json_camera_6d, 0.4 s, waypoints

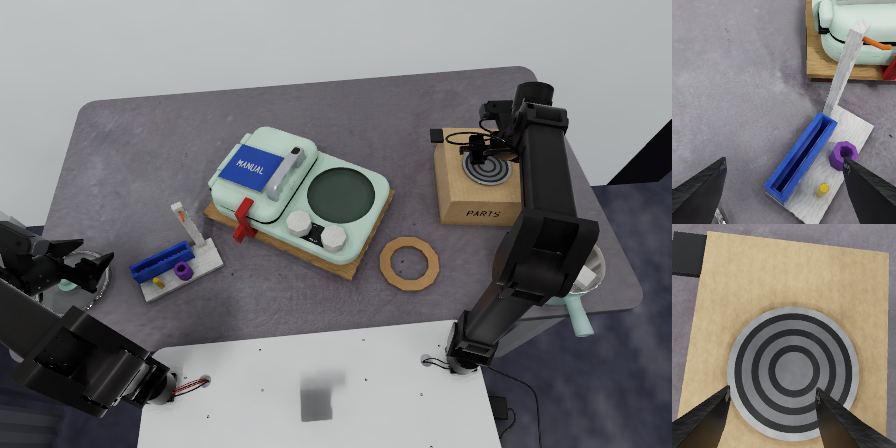R 337 -151 877, 2 2 100, 100 -4 -2, 51. L -454 51 745, 32 -32 89, 92 34 -20, 71. Camera 865, -1 -50 -87
{"right": {"position": [0.337, -0.151, 0.877], "rotation": [-0.039, -0.999, 0.019, 0.999, -0.039, -0.017], "gripper": 0.051}, "left": {"position": [-0.454, 0.051, 0.745], "rotation": [0.235, -0.883, -0.406, 0.918, 0.339, -0.205], "gripper": 0.071}}

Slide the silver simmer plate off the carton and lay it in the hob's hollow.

{"right": {"position": [0.348, -0.161, 0.881], "rotation": [0.004, -1.000, 0.000, 1.000, 0.004, -0.020], "gripper": 0.052}, "left": {"position": [-0.454, 0.051, 0.745], "rotation": [0.235, -0.883, -0.405, 0.919, 0.338, -0.204], "gripper": 0.072}}
